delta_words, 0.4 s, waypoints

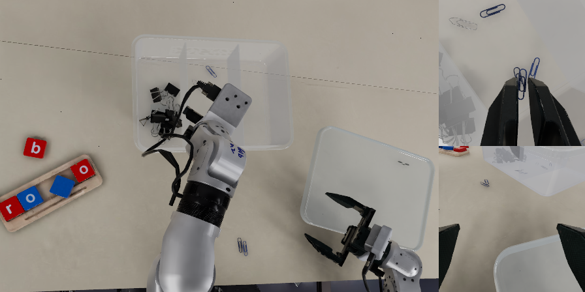R 355 645 -51, -84 20 51, 52 -1 85, 82. L 155 658 110, 26 89 37, 85 -3 -53, 9. Camera 700, 25 96 11, 97 -25 0

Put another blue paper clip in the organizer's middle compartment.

R right 0 L left 6 away 1 tipleft 2 open 10
